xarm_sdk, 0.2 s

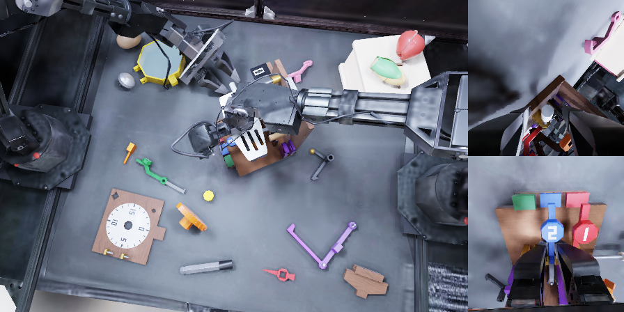R 75 -9 37, 0 0 -100, 86 51 0, 6. L 208 44 39, -35 -81 -47, 40 -58 71, 34. Camera -128 -18 718, 23 4 -97, 13 -99 -1
right.set_servo_cartesian([75.3, -8.7, 37.2, -179.7, 0.1, 120.4])
right.set_gripper_position(75)
left.set_servo_cartesian([208.5, 43.7, 39.1, 123.7, 31.7, -4.0])
left.set_gripper_position(429)

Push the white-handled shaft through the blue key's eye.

right.set_servo_cartesian([75.3, -7.5, 39.2, -179.7, 0.1, 120.5])
right.set_gripper_position(0)
left.set_servo_cartesian([208.0, 38.3, 36.0, 123.5, 31.7, -3.9])
left.set_gripper_position(445)
